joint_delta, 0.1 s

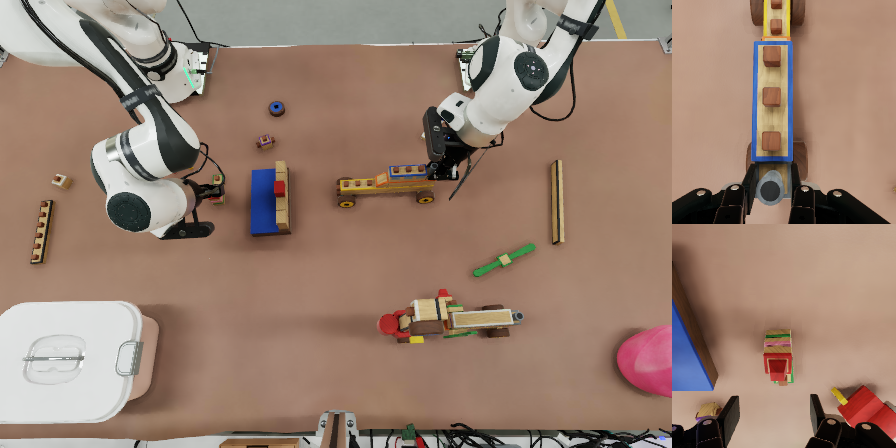R joints -5 25 26 -113 0 106 18, 420 -335 109, -54 -3 -84, 7 -100 -1, 63. L joints -41 -1 9 -150 -27 155 80, 382 263 124, 2 -26 -97, -100 -3 -1, 31. Camera 830 28 933, -35 -2 -94, 0 100 -2

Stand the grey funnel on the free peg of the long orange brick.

R500500500500500500500501 L500495499498504499496532
